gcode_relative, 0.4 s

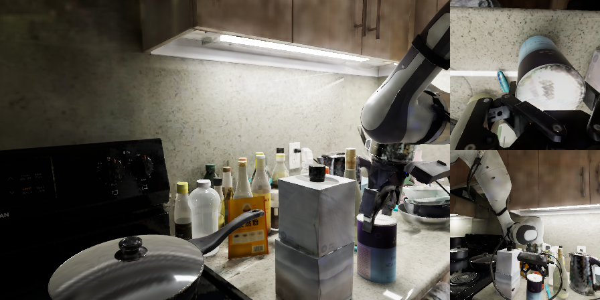R 471 -175 120, 14 2 -99, -5 100 2, 86. Camera 140 489 396, 81 -57 -13, -58 -82 -3

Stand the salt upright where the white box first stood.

G91 G1 X0.5 Y-0.1 Z-0.3 A-0.1 B-0.4 C-0.2 S45.7
